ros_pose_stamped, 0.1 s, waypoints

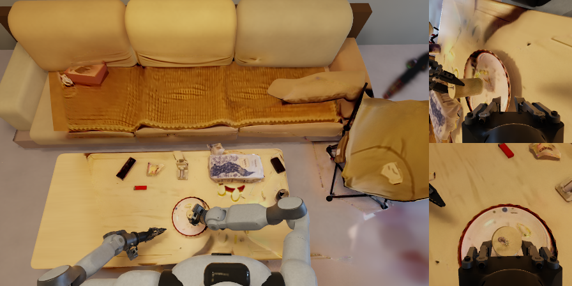R 347 144 125, 23 45 -86, 89 -46 0, 50. L 262 290 108, 32 -65 -69, -37 59 -72, 24. Camera 66 31 1598, 44 -1 -90, 1 -100 1
right_pose: {position: {x: 0.3470, y: 0.1435, z: 0.1247}, orientation: {x: -0.825, y: -0.502, z: -0.224, w: 0.135}}
right_gripper: {position: 0.0499}
left_pose: {position: {x: 0.2625, y: 0.2904, z: 0.1084}, orientation: {x: -0.242, y: 0.887, z: -0.385, w: 0.074}}
left_gripper: {position: 0.0244}

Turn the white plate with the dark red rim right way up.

right_pose: {position: {x: 0.3521, y: 0.1460, z: 0.1137}, orientation: {x: -0.826, y: -0.501, z: -0.224, w: 0.133}}
right_gripper: {position: 0.0397}
left_pose: {position: {x: 0.2581, y: 0.2980, z: 0.1188}, orientation: {x: -0.242, y: 0.888, z: -0.384, w: 0.076}}
left_gripper: {position: 0.0247}
